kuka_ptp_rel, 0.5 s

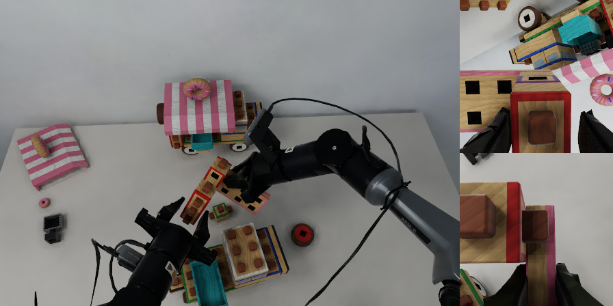R joints 24 96 -72 53 48 -62, 336 -6 204, 19 73 -66, 86 -44 -24, 16. L joints -63 71 -36 85 39 92, 267 73 212, 84 -31 -45, 46 83 30, 44. Camera 14 15 800, 54 -3 -84, -5 -100 0

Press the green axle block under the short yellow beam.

R: PTP_REL {A1 0.23, A2 -0.25, A3 0.69, A4 0.38, A5 -0.49, A6 -0.41}
R: GRIP(0.0)
L: PTP_REL {A1 -0.23, A2 -0.03, A3 -0.16, A4 -0.40, A5 0.34, A6 0.35}
L: GRIP(45.5)
